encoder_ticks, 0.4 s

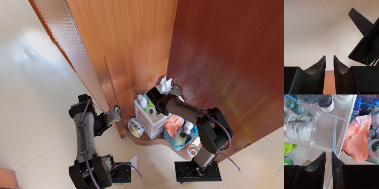R joints 36 96 65 -41 37 71, 325 -82 322, 56 -34 -76, -62 -78 -11, 10. L joints 18 66 59 -82 15 80, 158 271 382, 10 -23 -97, -89 -46 2, 13. Camera -146 43 1160, 57 1 -82, -1 -100 -2
2462,3141,2784,1586,2469,2858,10,2249,2800,2723,1117,2215,2963,13

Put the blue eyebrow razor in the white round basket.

2427,3083,2719,1639,2369,2832,17,2249,2800,2723,1117,2215,2963,12
